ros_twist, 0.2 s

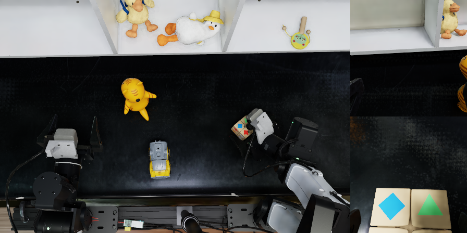R 246 -210 28, 59 50 -64, 64 -77 -1, 88. L 240 234 164, 99 -6 -9, -6 -100 -5, 92. Camera 62 1 899, 25 -1 -97, -1 -100 1

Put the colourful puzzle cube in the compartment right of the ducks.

right_twist: {linear: {x: -0.001, y: 0.001, z: -0.004}, angular: {x: 0.00, y: 0.02, z: -0.01}}
right_gripper: {position: 0.088}
left_twist: {linear: {x: 0.000, y: 0.000, z: 0.000}, angular: {x: 0.00, y: 0.00, z: 0.00}}
left_gripper: {position: 0.092}
